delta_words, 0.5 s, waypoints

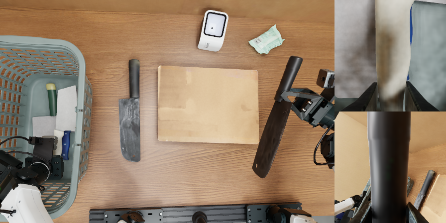R 345 538 100, -90 2 44, 24 86 45, 31. L -299 789 -87, 2 98 20, 100 -2 -1, 25. Camera 851, 9 99 9, 100 -9 0

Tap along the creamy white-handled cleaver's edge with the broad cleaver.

R close 31 L right 14 down 20 near 11 tipnear 3 tipright 3 close 25
